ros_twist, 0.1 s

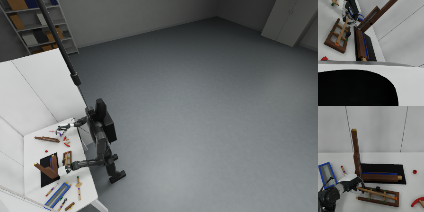R 404 -262 165, 54 80 -26, 66 -21 72, 43, tips -61 121 175, -55 186 167, -41 122 106, -58 127 97, -85 124 93. L 443 98 34, -10 -58 -81, 98 -18 1, 9, tips -6 138 181, -6 167 177, 5 124 115, 24 130 113, 45 130 116. Camera -29 1224 1692, -37 -59 -72, -84 53 0

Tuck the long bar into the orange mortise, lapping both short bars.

right_twist: {linear: {x: 0.000, y: 0.000, z: 0.000}, angular: {x: 0.00, y: 0.00, z: 0.00}}
right_gripper: {position: 0.050}
right_thumb: {thumb_x: 0.000, thumb_y: 0.000, thumb_z: 0.000}
right_index: {index_x: 0.000, index_y: 0.000, index_z: 0.000}
right_middle: {middle_x: 0.000, middle_y: 0.000, middle_z: 0.000}
right_ring: {ring_x: 0.000, ring_y: 0.000, ring_z: 0.000}
right_little: {little_x: 0.000, little_y: 0.000, little_z: 0.000}
left_twist: {linear: {x: -0.005, y: -0.011, z: -0.023}, angular: {x: -0.13, y: 0.02, z: -0.01}}
left_gripper: {position: 0.000}
left_thumb: {thumb_x: 0.000, thumb_y: 0.000, thumb_z: 0.000}
left_index: {index_x: 0.000, index_y: 0.000, index_z: 0.000}
left_middle: {middle_x: 0.000, middle_y: 0.000, middle_z: 0.000}
left_ring: {ring_x: 0.000, ring_y: 0.000, ring_z: 0.000}
left_little: {little_x: 0.000, little_y: 0.000, little_z: 0.000}
